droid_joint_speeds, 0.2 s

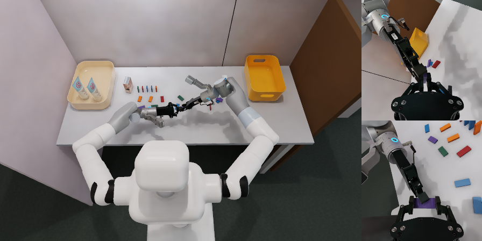R joints 71 40 -73 -73 59 49 55, 497 -75 141, 2 78 -63, 83 -37 -43, 43. L joints -63 35 89 -69 -3 -45 -5, 492 -58 127, 13 -99 -7, -46 0 -89, 6. Camera -193 -46 1184, 50 -1 -87, -3 -100 -1

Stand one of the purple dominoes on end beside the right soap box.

[0.00, 0.00, 0.00, 0.00, 0.00, 0.00, 0.00, 0.16, 0.01, 0.02, 0.00, -0.03, -0.01, 0.03, -0.01, 1.00]
